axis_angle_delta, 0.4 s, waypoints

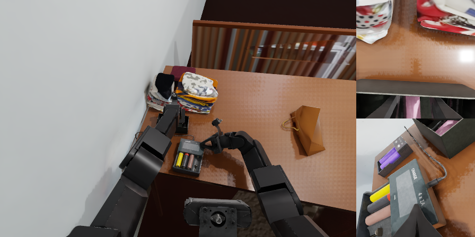R 531 -28 44, 11 88 -46, 76 -38 -53, 0. L 680 104 33, 46 0 -89, -2 -100 -1, 36. Camera 0 48 871, 63 4 -77, 5 -100 -1

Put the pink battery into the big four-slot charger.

right position: -1.1 -0.6 -2.2; rotation: -0.51 0.85 -0.14 2.9
left position: -0.4 -0.1 -0.8; rotation: -0.01 0.99 0.12 0.9; gripper: 2.3
